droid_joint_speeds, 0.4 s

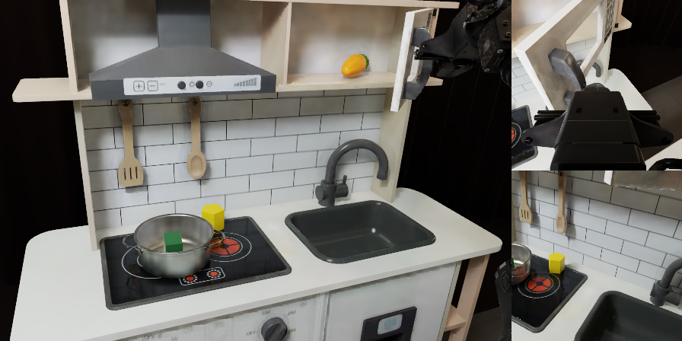R joints -30 -36 -5 1 69 -2, 196 -108 325, 77 -43 -47, -48 -88 2, 0. Camera -199 332 394, 84 -39 -37, -41 -91 4

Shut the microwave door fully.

[0.94, 0.22, -0.13, -0.76, -0.02, 0.68, 1.00]
